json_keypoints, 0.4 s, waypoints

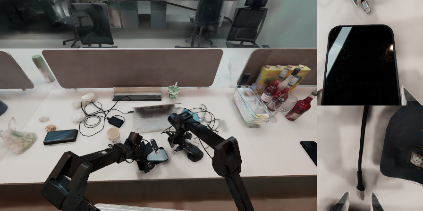R 359 -20 21, -18 13 -98, -65 -76 2, 24. L 296 107 32, 25 -53 -81, -88 -47 3, 82. Camera -52 51 815, 69 4 -73, 7 -100 1
{"right": {"points": [380.5, -35.4, 137.6, 373.5, -3.9, 20.0, 345.0, -36.8, 21.0]}, "left": {"points": [265.9, 170.2, 129.9, 251.0, 83.1, 34.0, 341.4, 130.9, 31.0]}}

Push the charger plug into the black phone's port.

{"right": {"points": [382.6, -36.4, 132.5, 376.2, -4.5, 14.9, 347.2, -37.6, 15.7]}, "left": {"points": [265.1, 169.8, 129.4, 268.7, 92.5, 32.6, 323.3, 121.3, 31.3]}}
